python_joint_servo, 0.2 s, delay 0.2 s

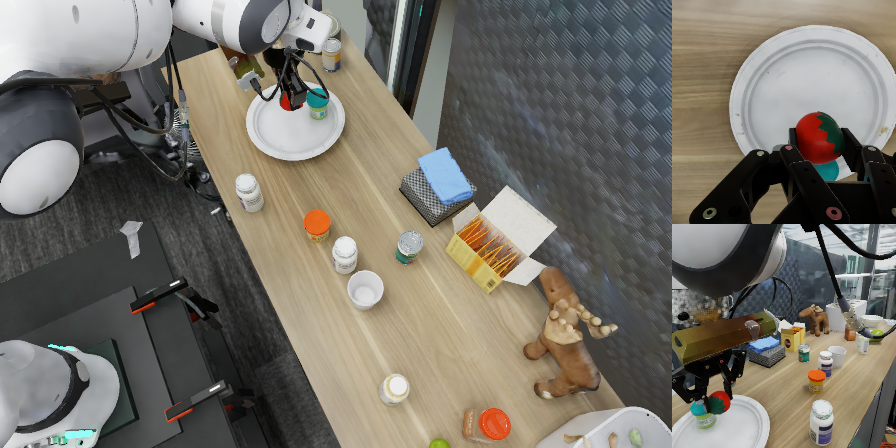R joints 16 27 17 -100 -10 128 36, 573 341 101, 2 2 -100, 0 100 2, 43. Camera 376 -274 813, 19 40 -90, 90 -44 0
arm.servo_j([0.275, 0.473, 0.295, -1.754, -0.183, 2.242, 0.637])
arm.gripper.move(0.043)

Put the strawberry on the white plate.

arm.servo_j([0.301, 0.549, 0.291, -1.647, -0.208, 2.176, 0.660])
arm.gripper.move(0.003)
